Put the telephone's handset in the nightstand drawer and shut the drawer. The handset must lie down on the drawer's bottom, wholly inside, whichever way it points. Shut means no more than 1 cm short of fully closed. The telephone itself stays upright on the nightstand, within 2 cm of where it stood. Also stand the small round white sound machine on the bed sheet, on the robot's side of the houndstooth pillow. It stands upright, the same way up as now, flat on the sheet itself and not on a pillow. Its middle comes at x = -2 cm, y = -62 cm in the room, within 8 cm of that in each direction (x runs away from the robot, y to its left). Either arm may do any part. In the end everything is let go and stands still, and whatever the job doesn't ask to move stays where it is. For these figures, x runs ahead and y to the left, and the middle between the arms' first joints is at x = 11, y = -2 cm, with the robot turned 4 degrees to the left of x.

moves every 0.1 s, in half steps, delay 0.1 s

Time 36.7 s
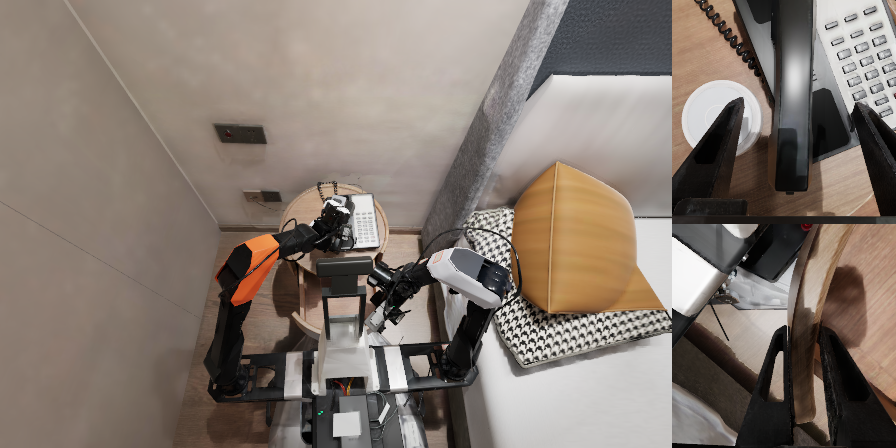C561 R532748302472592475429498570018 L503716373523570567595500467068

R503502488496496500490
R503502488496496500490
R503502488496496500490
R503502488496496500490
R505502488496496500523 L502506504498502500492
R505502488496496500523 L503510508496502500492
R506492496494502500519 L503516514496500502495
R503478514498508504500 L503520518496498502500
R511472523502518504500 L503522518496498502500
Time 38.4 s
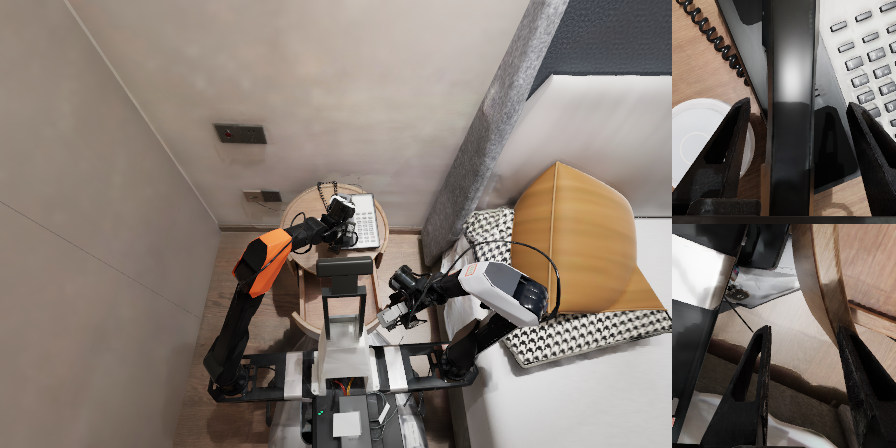C561 R543745302463593491458493591039 L507727379522576562594500467060

R516496501508518505500 L499522510
R516496503508522505500 L499518508
R516494501508520505500 L498518506
R508496503506512504500 L498514504
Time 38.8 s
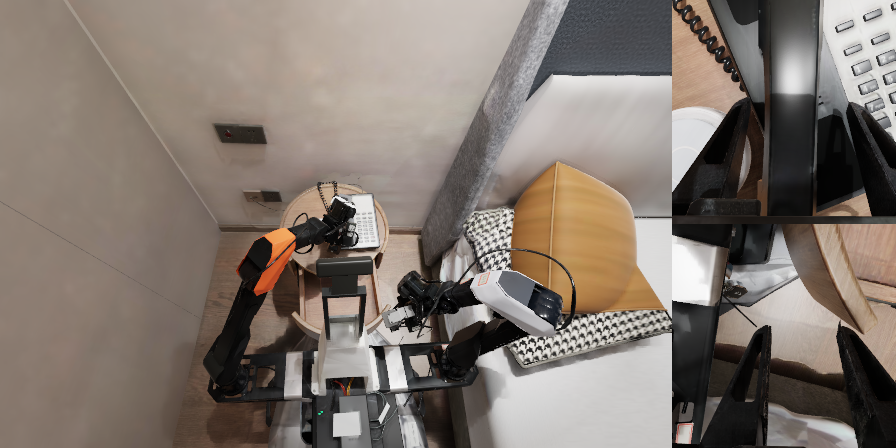C561 R547745302462592500472489595039 L507730381522576561594500467060

R504496502506508504500 L498514504
R506496502504508504500 L498514506
R506494502504508504500 L498516506
R506496502504510502500 L498520506
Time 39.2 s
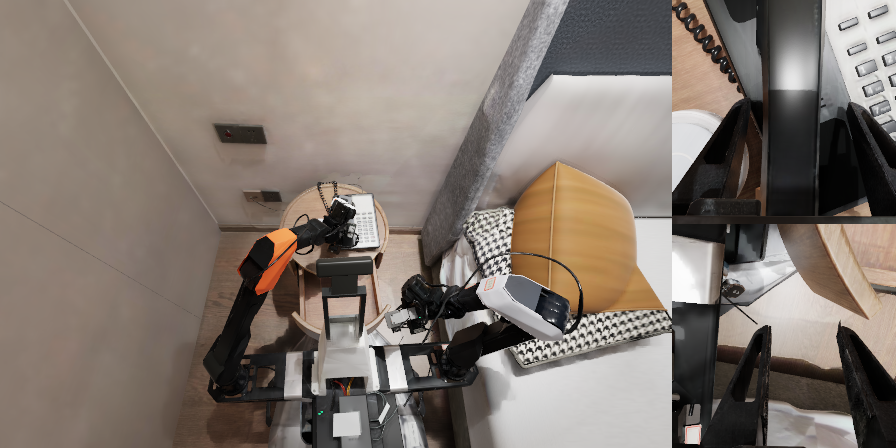C561 R548746302461592504477486596039 L507733381522576561594500467060

R502496504504508502500 L498514504
R498496502 L496506502
R498494504
R498494504
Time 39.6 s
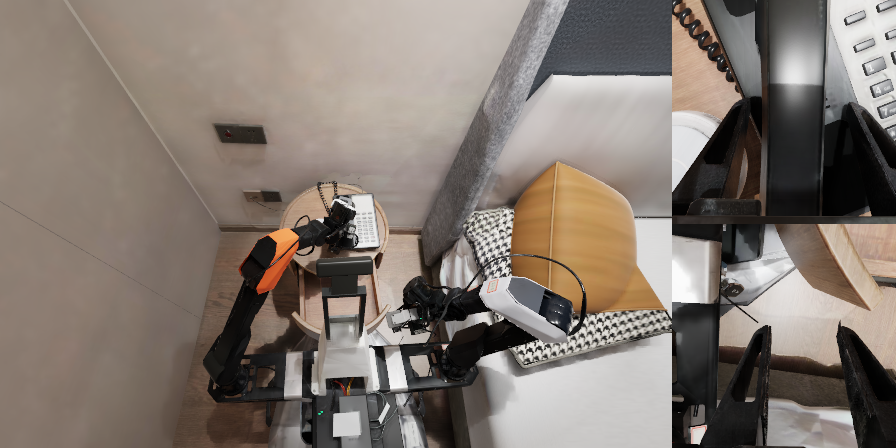C561 R549746302461592506481485597039 L507735382521576561594500467060

R498494504
R498496502
hold
hold
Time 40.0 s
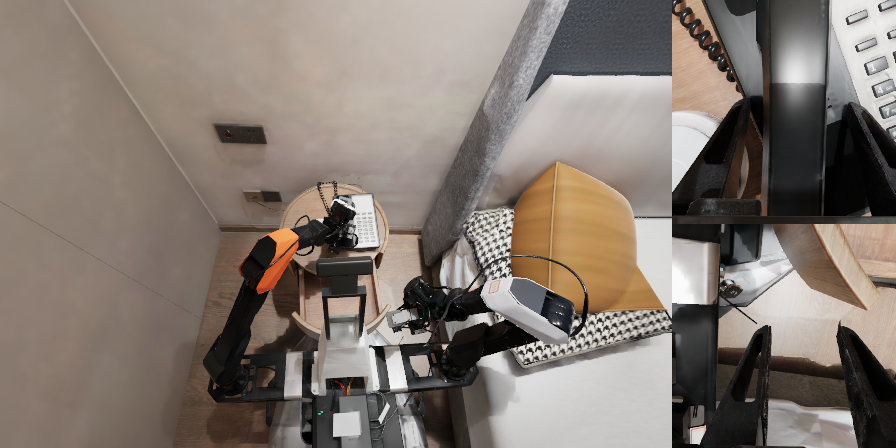C561 R549745302460592507482485597039 L507735382521576561594500467060

hold
hold
L500500500500500500460
L500500500500500500460
L500500500500500500460
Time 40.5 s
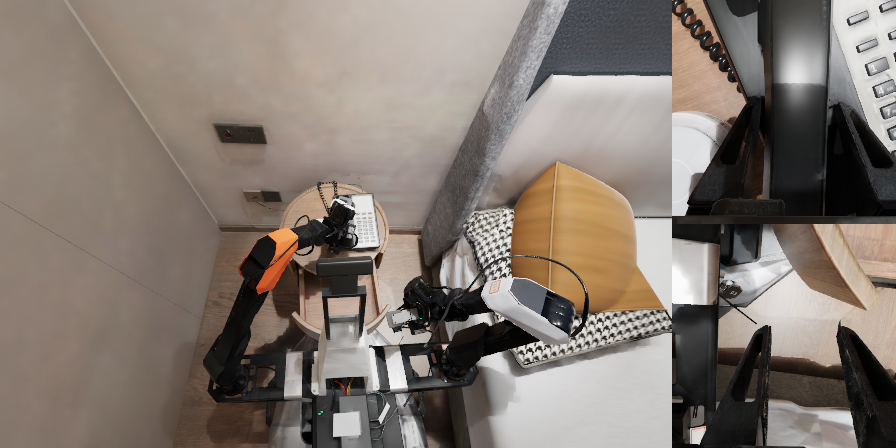C561 R549745302460591507482484597039 L507735382521576561594500467042

L502500500500500500463
L502500500500500500463
L502502500500500500463
hold
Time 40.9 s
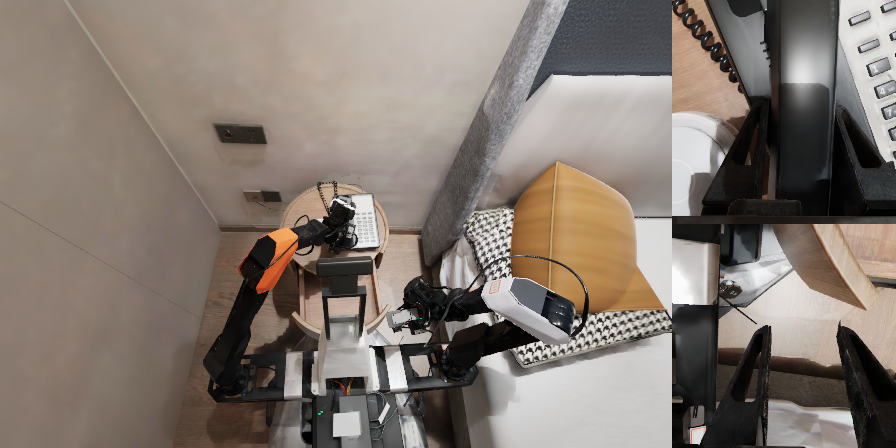C561 R549745302460591507482484597039 L507735382521576561594500467037

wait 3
L502494498
L504490498
L506474500
L510462499
L510450499
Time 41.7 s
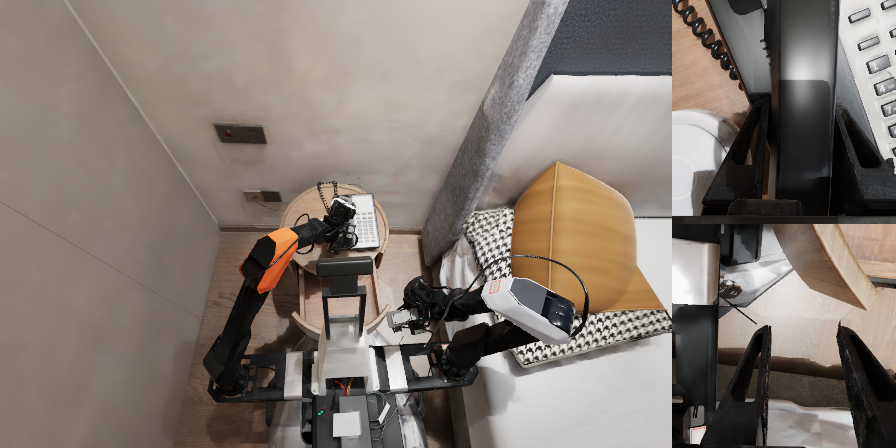C561 R549745302460591507482484597039 L507734382520578559594501467037

L510444501
L503436490
L499426482
L499442486
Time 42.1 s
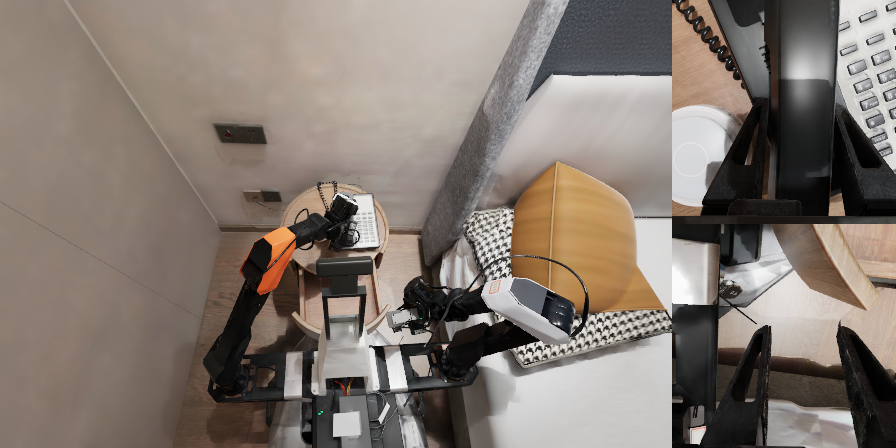C561 R549745302460591507482484597039 L507726380520578559594501467037

L502464496504500494490
L500486500
L500492502
L502488502
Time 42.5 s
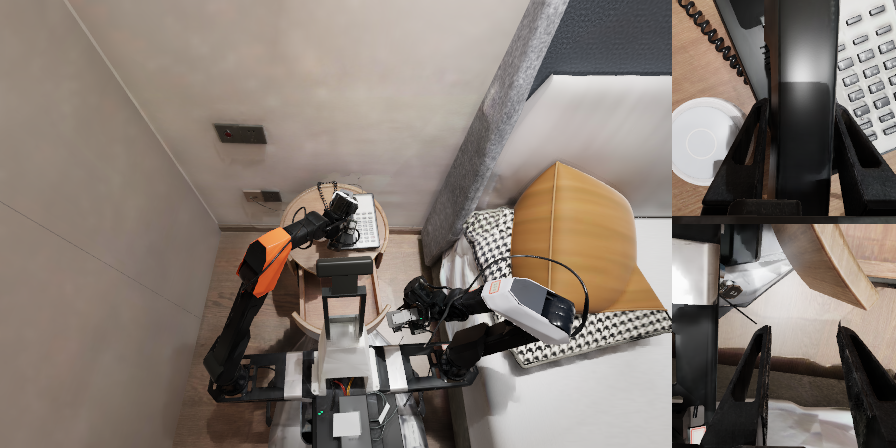C561 R549745302460591507482484597039 L507722378521577560594501466037

L502488502
L502490502
L502494500
L500496500
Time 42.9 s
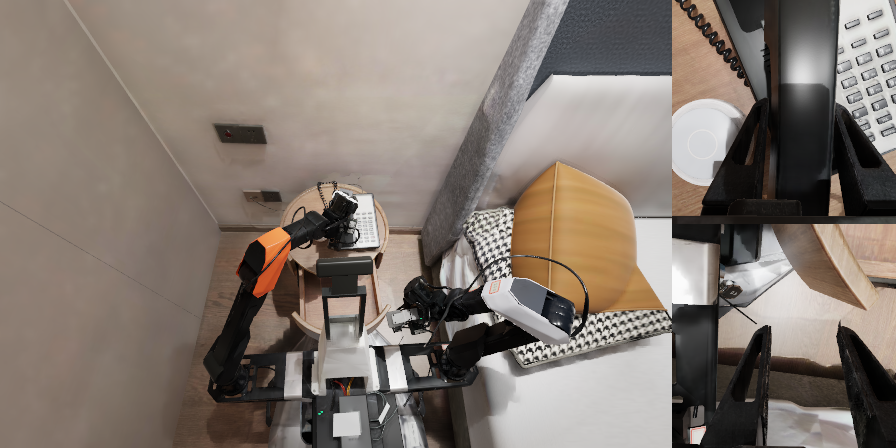C561 R549745302460591507482484597039 L507721379521577560594500467037

hold
hold
hold
hold
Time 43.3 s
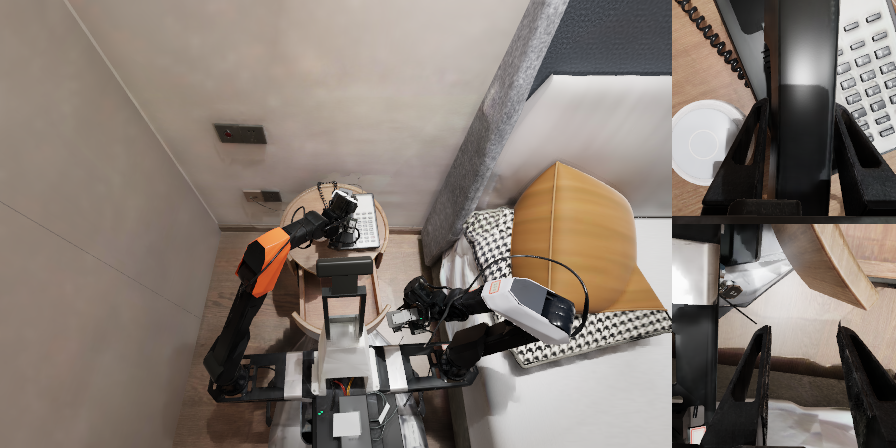C561 R549745302460591507482484597039 L507720379521577561594500467037

L500502494500504502490
L501502488500508502490
L499500478498514502490
L498498472498518502490
L496498468498520502490
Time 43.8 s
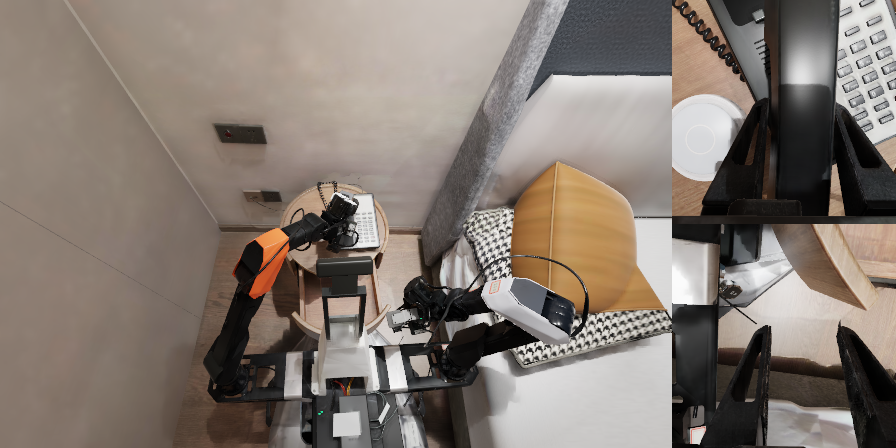C561 R549745302460591507482484597039 L507721376524577558592501461037

L494500466498522502490
L495502460498526502490
L495502458498528502490
L493500451498532502490
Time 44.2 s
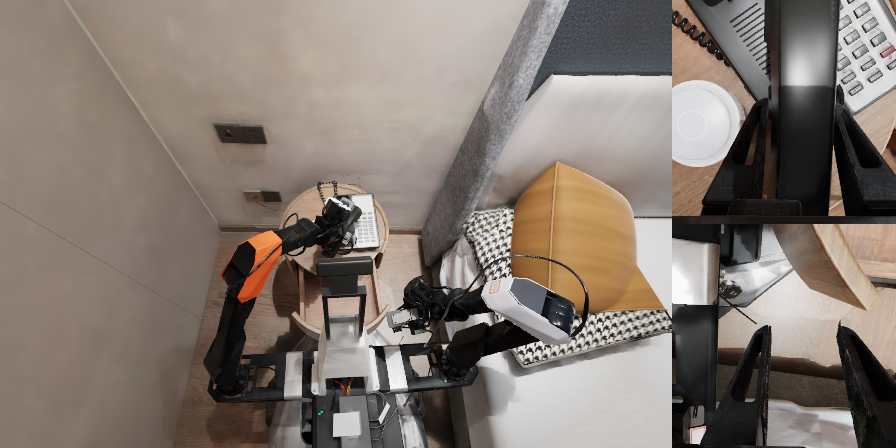C561 R549745302460591507482484597039 L507721369533579552584501446037

L493502445498534504490
L492502441498536504490
L494502439498538504490
L494502439496538504490
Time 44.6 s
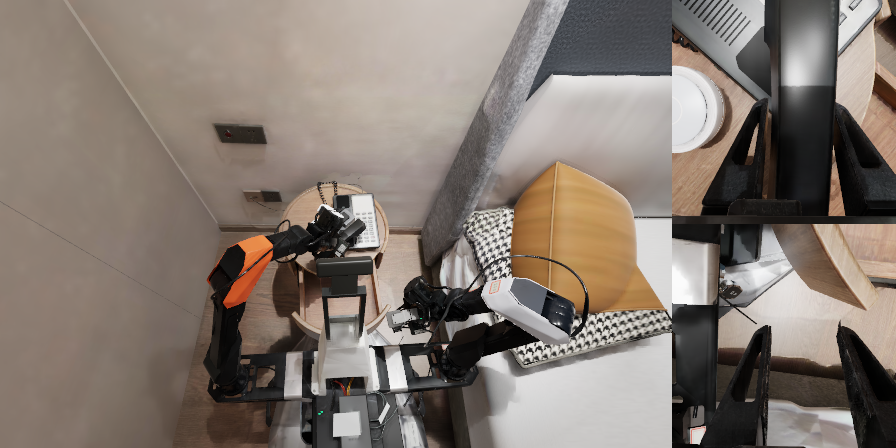C561 R549745302460591507482484597039 L506722358543580541568502426037

L494502439496538502490
L492504439496538504490
L492504439496538504490
L496510436496538504490
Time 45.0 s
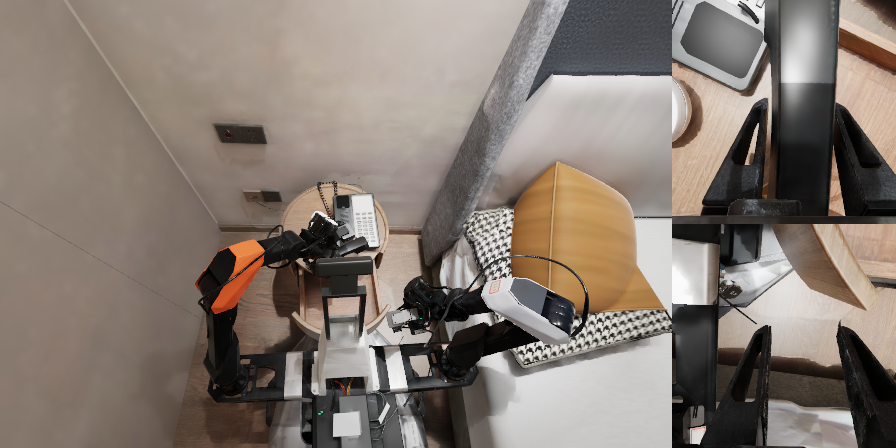C561 R549745302460591507482484597039 L505722346551582527545501411037

L496516432498536504490
L498526432498530504490
L502532436498524502490
L506538440498520502490
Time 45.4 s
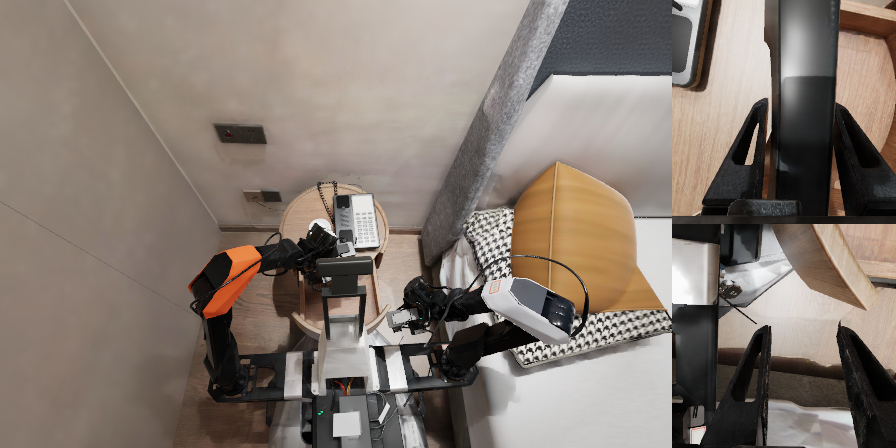C561 R549745302460591507482484597039 L505725334554583514524501403037

L508540442498516502490
L508542444498514500490
L507544448500514500490
L505548458500510502490
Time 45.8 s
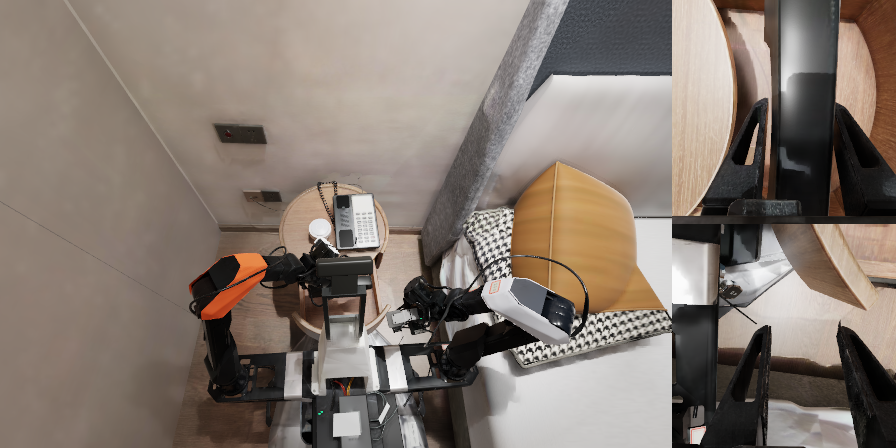C561 R549745302460591507482484597039 L507733324555583508514500401037

L504552468498508502490
L501556480498506502490
L497558490
L496560494
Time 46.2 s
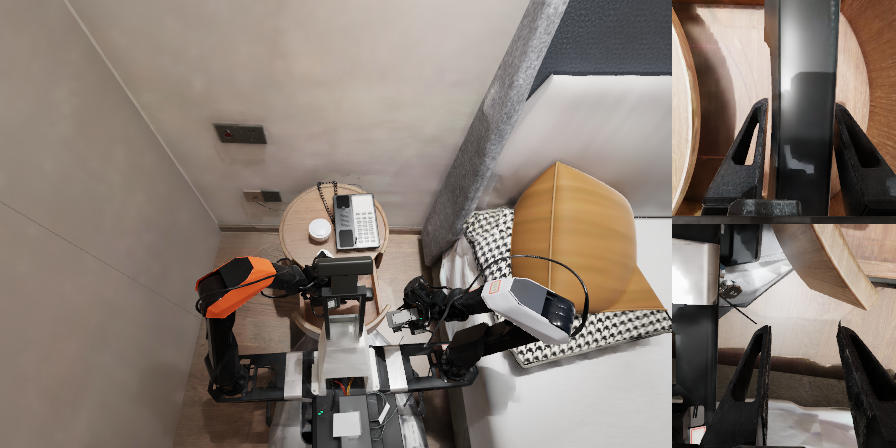C561 R549745302460591507482484597039 L508741319556583506509501400037

L496560498
L496562500
L496560500
L494562498
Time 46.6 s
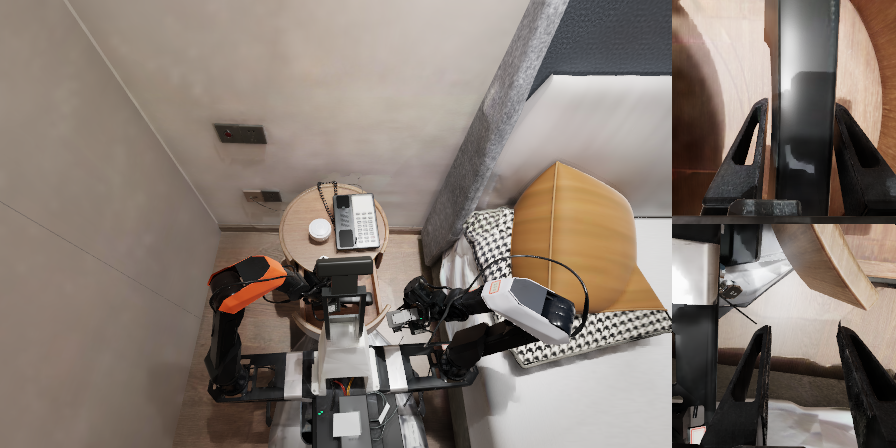C561 R549745302460591507482484597039 L508751318556583506509501400037

L494562498
L494560498
L494552498
L494544498
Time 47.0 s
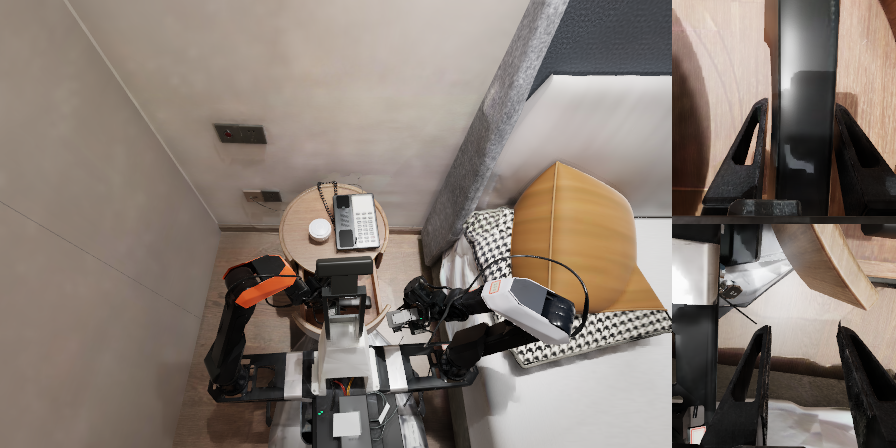C561 R549745302460591507482484597039 L508761318556583505509501400037

L496526498
L496522500
L498520500
L496524500
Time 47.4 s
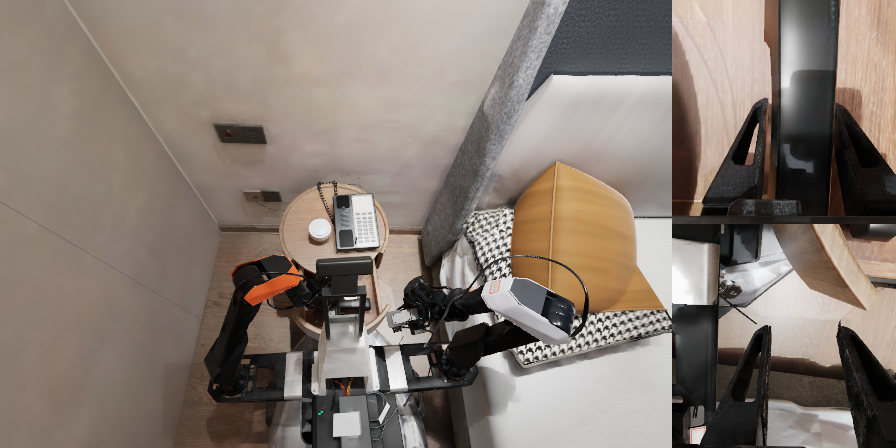C561 R549745302460591507482484597039 L508766318556583506509501400037

L494524498
L494522500
L496522500
L496520498
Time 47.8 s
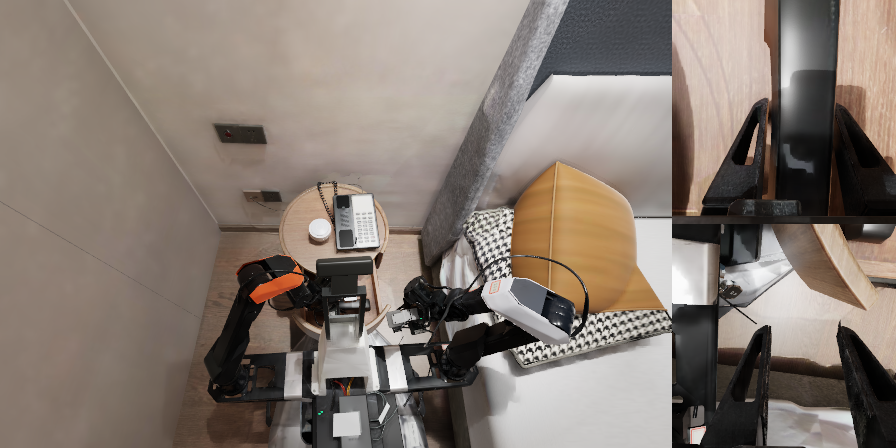C561 R549745302460591507482484597039 L508769318556583505509501400037

L496514498
L496508498
L496506500
L496506500
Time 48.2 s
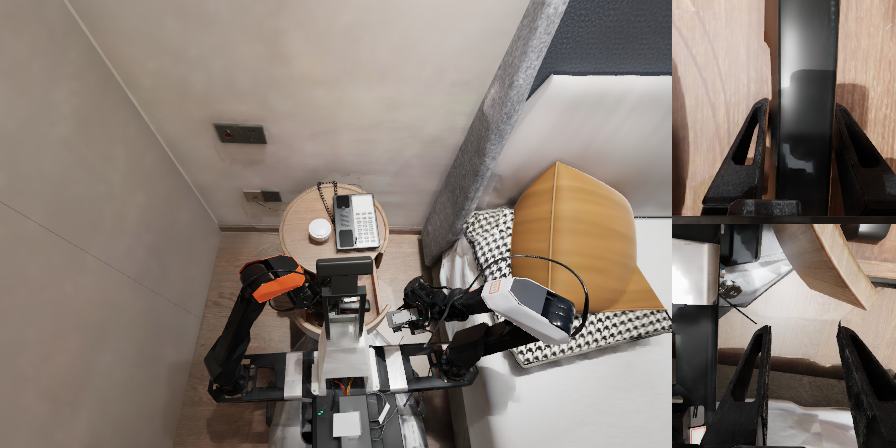C561 R549745302460591507482484597039 L508771318556583505509500400037

L496506500
L494506498
L496506500
L496504502
L496504500
L498504500
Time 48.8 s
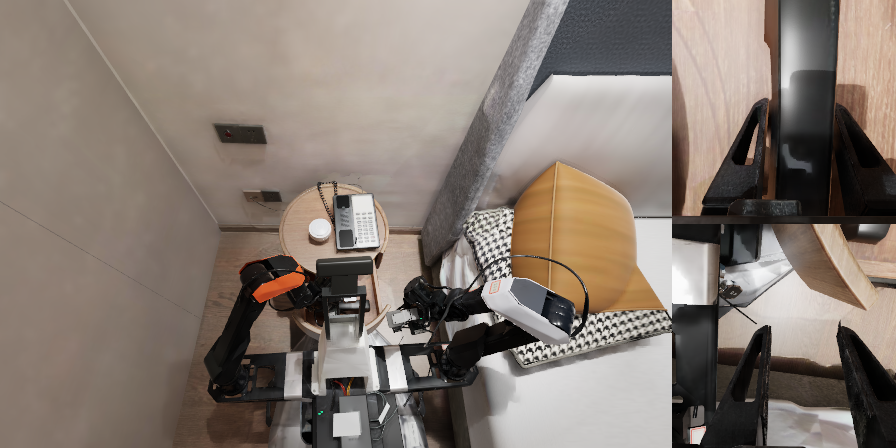C561 R549745302460591507482484597039 L508771318556583505509500400037

hold
hold
R500500500500500500461 L498502498500500500519
R500500500500500500461 L498502498500500500519
R500500500500500500474 L500500500500500500517
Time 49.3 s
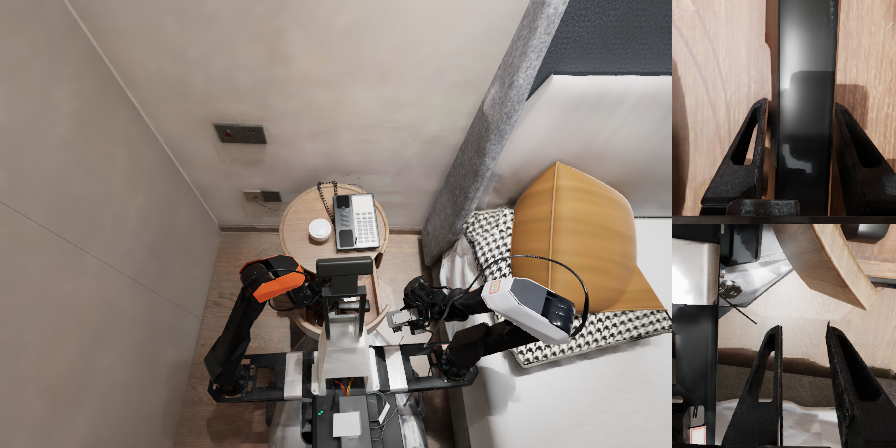C561 R549745302460591507482484597017 L508771318556583505509500400045

R500500500500500500494 L500498500
hold
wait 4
L500486500
L500472500
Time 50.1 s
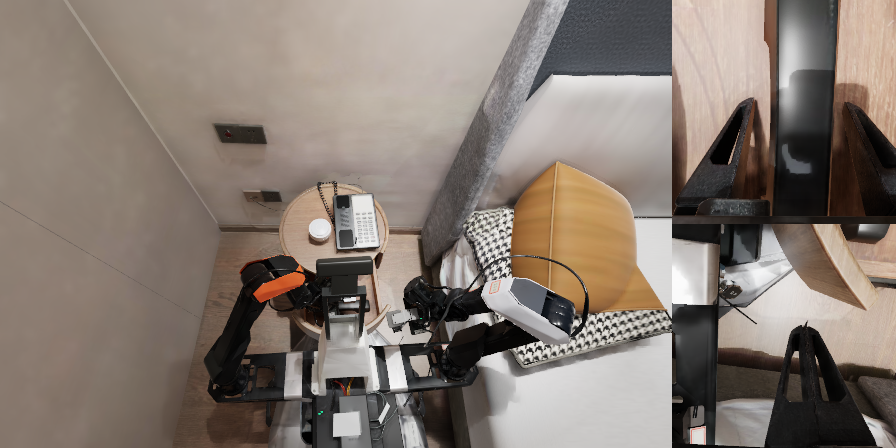C561 R549745302460591507482484597000 L508771318556583505509500400055

R494506500 L502454500
R488512501 L504442502
R482522499 L506438500
R480530495 L504438500
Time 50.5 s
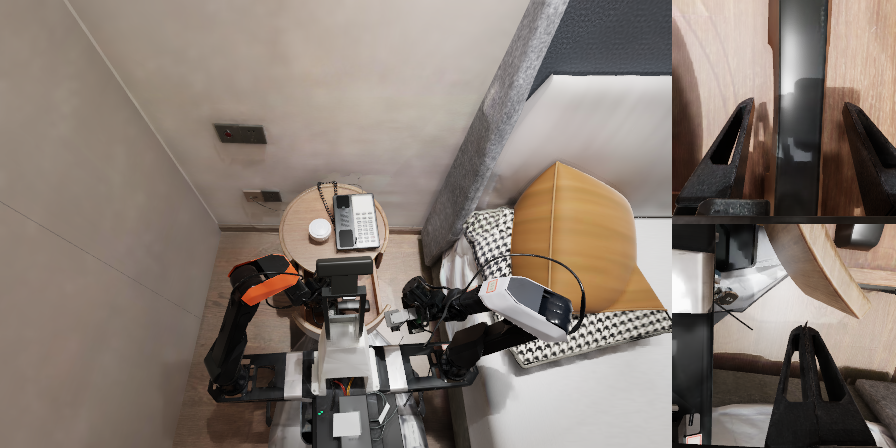C561 R547745303459591508482483597000 L507763318555583505509500400055

R478532495 L504440500
R476532494 L504440500
R478532505 L504440500
R477532515 L504442500
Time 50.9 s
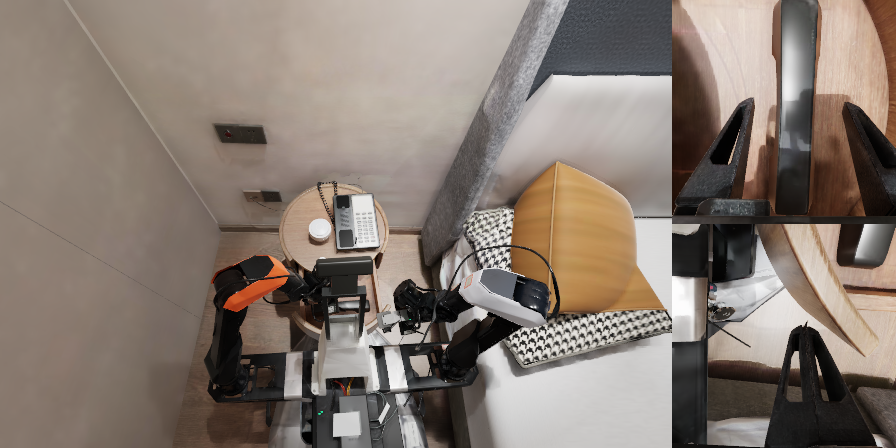C561 R542751303459591508482483597000 L507752318555583505509500400055

R486522533 L496440500500498500500
R491510548 L486438499
R488498567 L466440496500494500500
R481492581506506506500 L452444495500490500500
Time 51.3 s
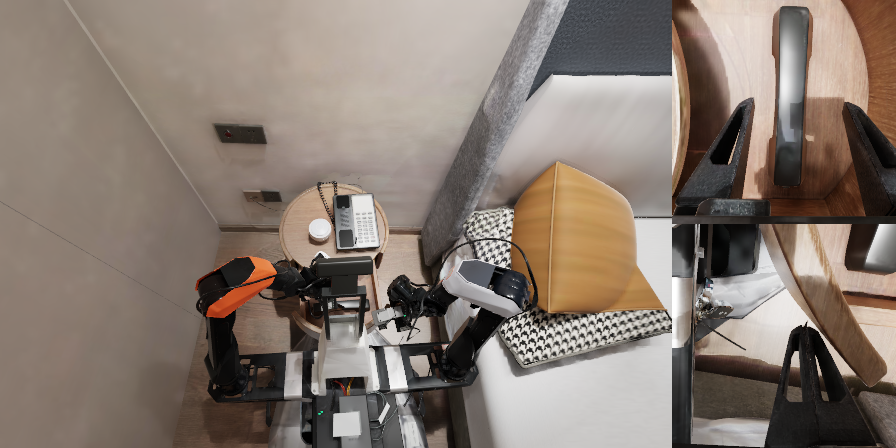C561 R541755306462593503478488597000 L505742318555584505510500400055

R480492589508506506500 L438456494500488500500
R480492591508506506500 L430468494500486502500
R482492565506504506500 L452484495500490502500
R482492565506504506500 L452484493500492502500
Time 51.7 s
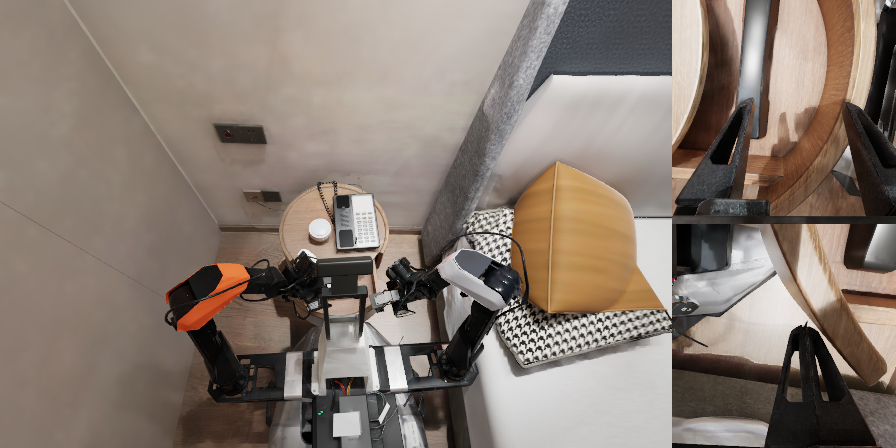C561 R540755319462593505479487597000 L494733317554584509517500401055

R484494569504502504500 L440482492500490502500
R486492557506504504500 L454484495500492502500
R484492565508504506500 L454482497500490500500
R486494565506502504500 L440484492498490502500
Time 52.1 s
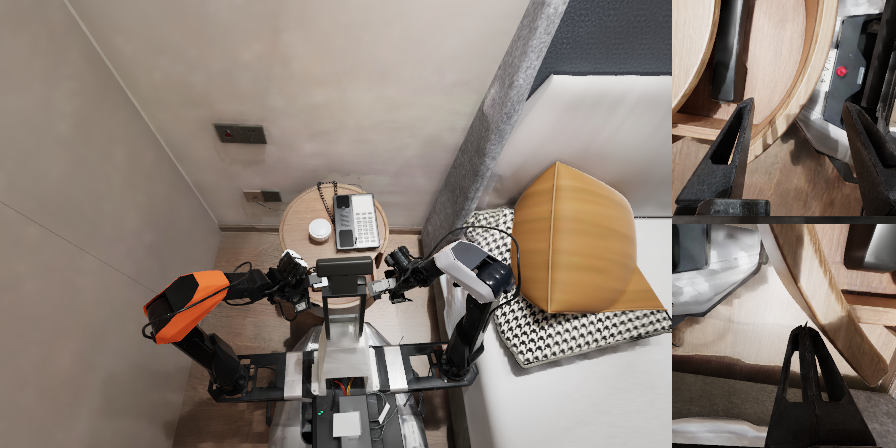C561 R539755327462592505480487597000 L485730316552584512522500402055

R486494555506502504500 L452484495500492502500
R484494561508502506500 L452482495500490502500
R486494561504502506500 L442482492500488502500
R487494553504502506500 L452482495500492502500
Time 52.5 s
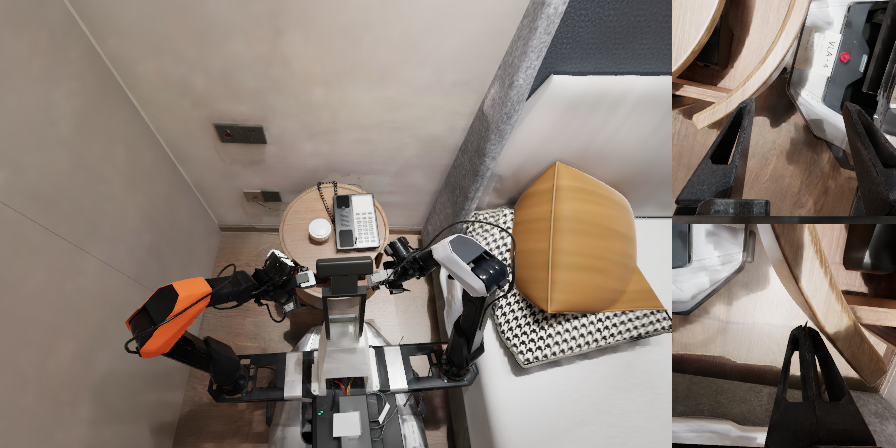C561 R538755335462592504480487597000 L475728315550585515528500404055

R486494555508502505500 L456482495500492500500
R487494551506500504500 L454486495498492502500
R487494551506500504500 L454482497500490500500
R487494551506502504500 L462486498500492500500
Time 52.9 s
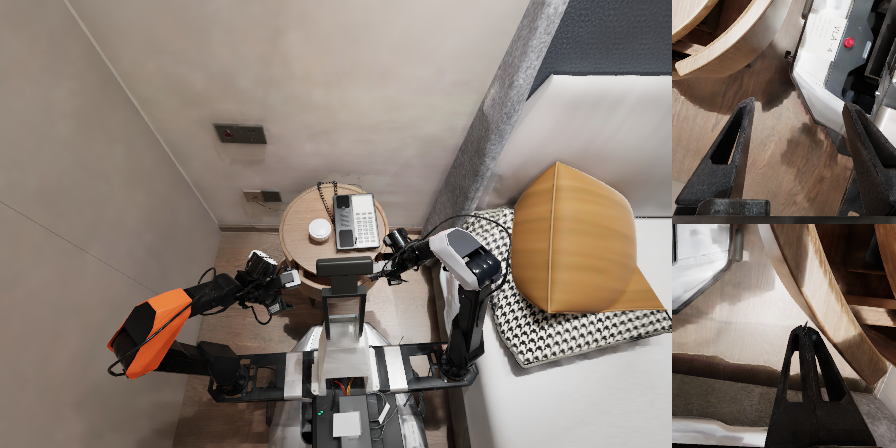C561 R537755342462592504480487597000 L466725313548586517533500406055

R487494545506502506500 L470488498502494500500
R487494539506500506500 L474490498502494502500
R488494535506500504500 L480492499
R490494531506502504500 L484492499500496500500
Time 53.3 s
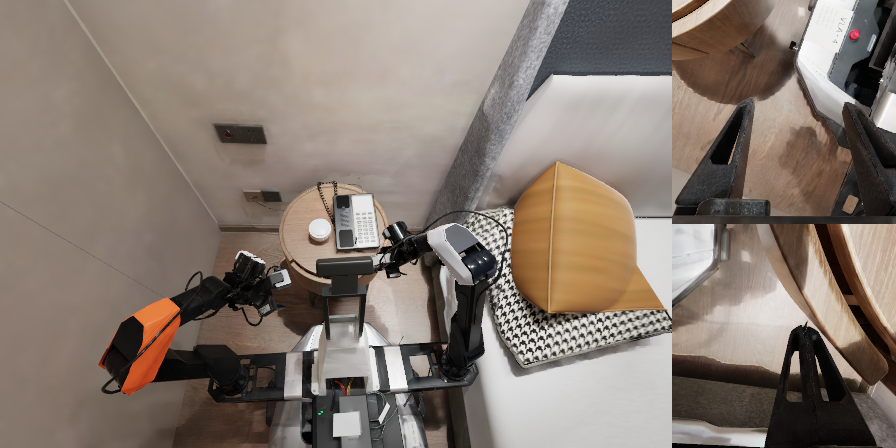C561 R537755347462592505480486597000 L460723313547586519537501407055

R490494525506500504500 L490494501
R491494519504500504500 L490494499
R491494517504500504500 L488496499
R489494517506500506500 L484494499500496500500
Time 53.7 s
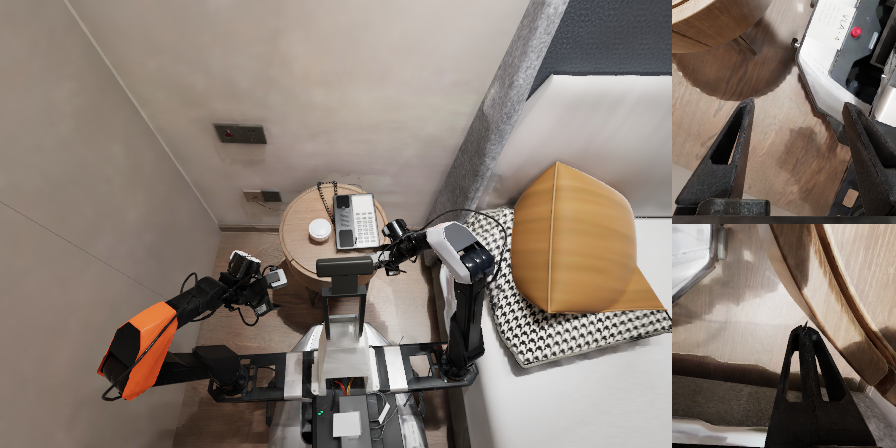C561 R537755349462592505480487597000 L458722313546586519538500407055

R489494515506500506500 L490496501
R489494517506500504500 L496496500
R491494517506500504500
R491494517506502504500
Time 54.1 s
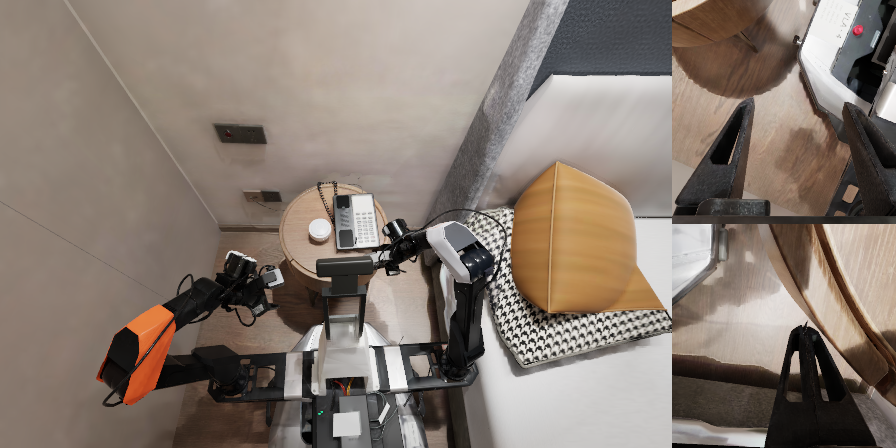C561 R537755349462592504480487597000 L456721313546587520539501408055

R491494517508502505500
R491494517508500505500
R491494517508500505500
R491494517506500504500
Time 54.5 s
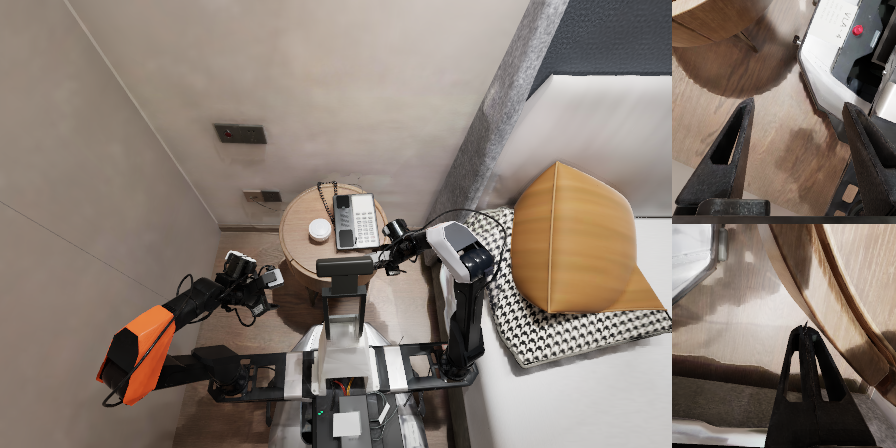C561 R537755349462592504480487597000 L456721312546587520539501408055

R491494517506502504500
R500482504506500502540
R507470490504500502540
R507452484502502502540
R503438486502502504540
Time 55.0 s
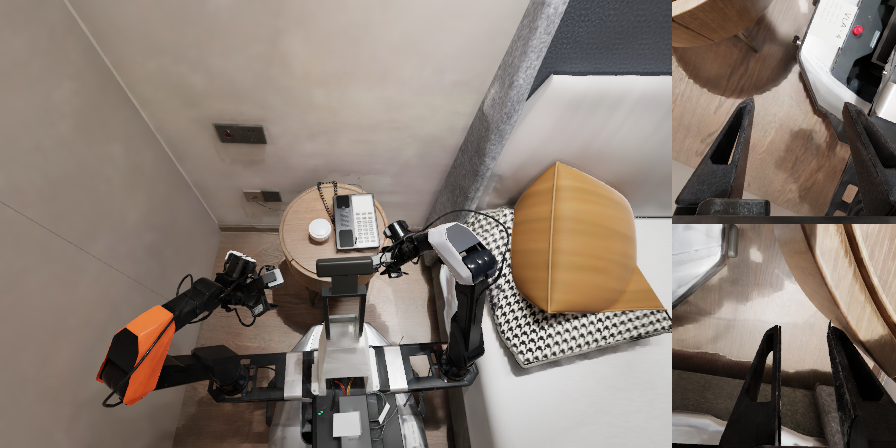C561 R539753346463593502480490598034 L456721312546586520539500408055

R484434499501502508540
R467436512501502512540
R459438521501502514530
R472450504494502508516
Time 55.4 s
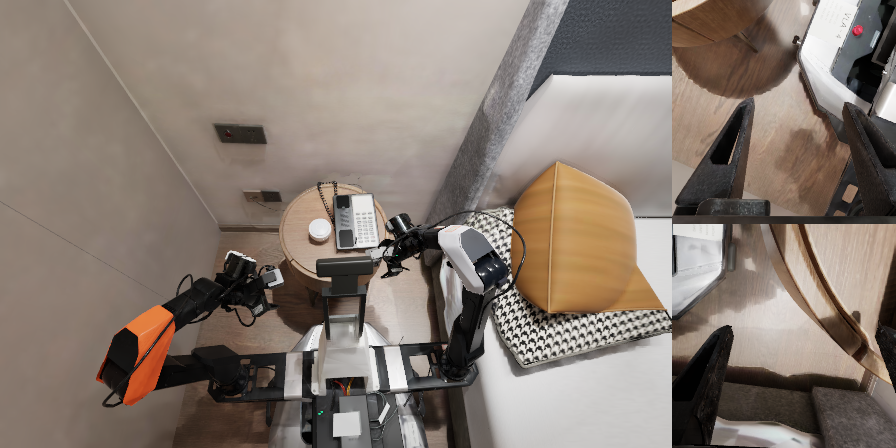C561 R535741347458591504483488598091 L456721312546586520539500408055

R471458508494504508505
R467462514494504508500
R467470518494504506500
R465478520494504506500
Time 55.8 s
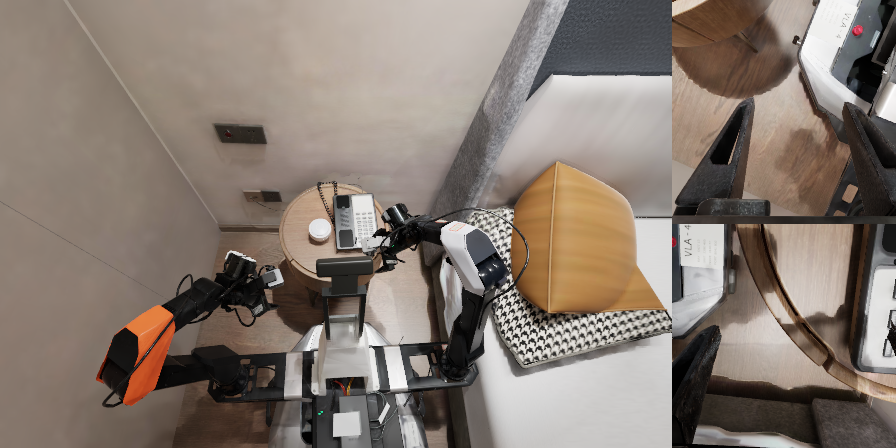C561 R529732350452588503487489599100 L456721312546586520539500408055

R464484524494506506500
R464486528496506506500
R464492530496506506500
R464494532496508506500
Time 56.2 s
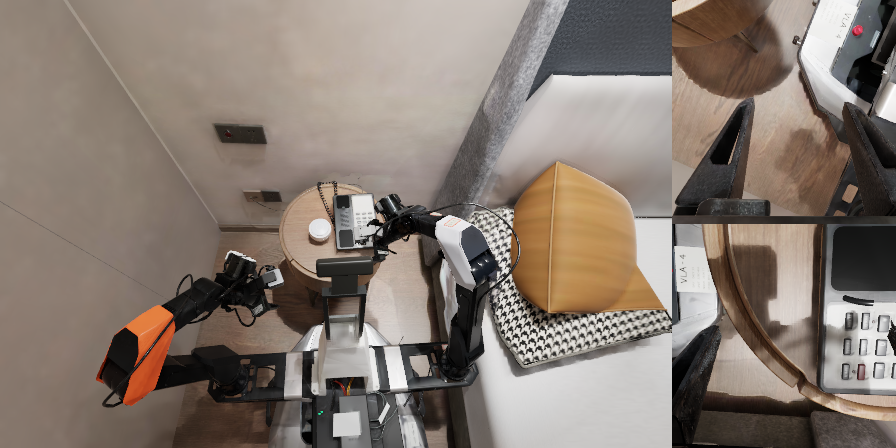C561 R522727356448585504492490599100 L456721312546586520539500408055

R462498530496508504500
R462498530496508506500
R462498528494506506500
R462498528494506506500
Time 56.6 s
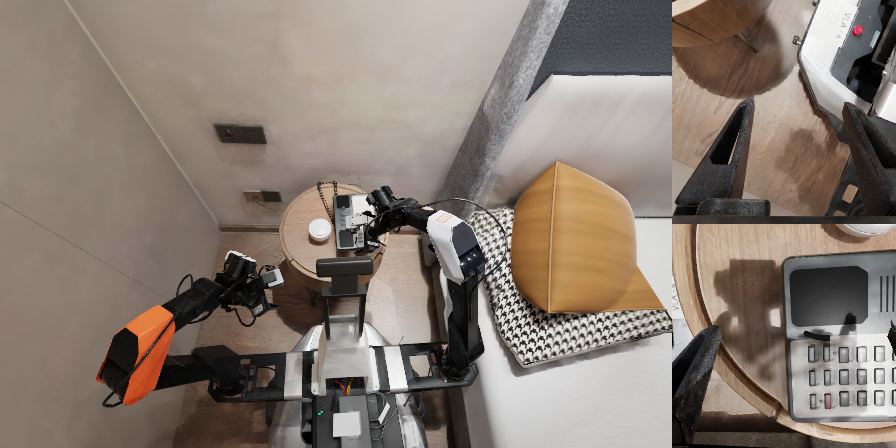C561 R514725363443582507499491600100 L456721312546586520539500408055

R462498526496506506500
R462500524496506506500
R463500522494506506500
R463502522494506506500
